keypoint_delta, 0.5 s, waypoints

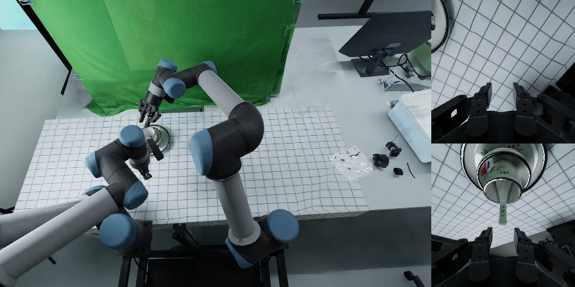R -328 897 593, -47 73 -50, 71 -2 -70, 32. L -298 916 344, -13 99 -7, 57 1 -82, 31. Camera 1088, 1 88 47, 100 -1 0

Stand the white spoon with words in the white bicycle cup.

R511473512497500505503500499 L500500500502500496497500504
